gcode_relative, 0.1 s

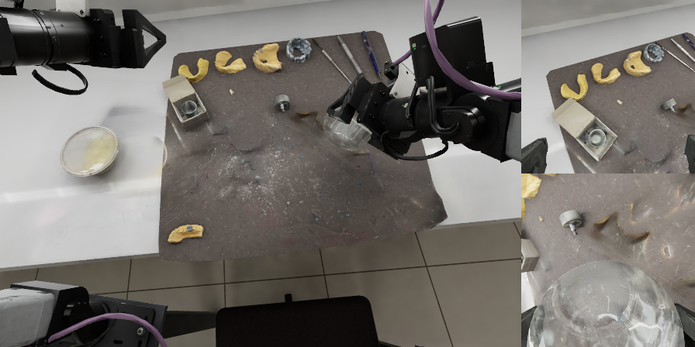R 367 -78 107, 38 54 -75, -12 -78 -61, 83. L 399 266 239, 72 -29 -63, -21 -96 20, 90. Camera 58 4 556, 40 12 -91, 14 -99 -7

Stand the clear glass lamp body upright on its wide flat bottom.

T1 G91 G1 X-0.2 Y2.1 Z1.7 A1.3 B2.4 C-0.9 S73.3
T2 G91 G1 X-0.7 Y-13.5 Z-6.6 A-1.7 B-1.5 C-1.7 S89.6
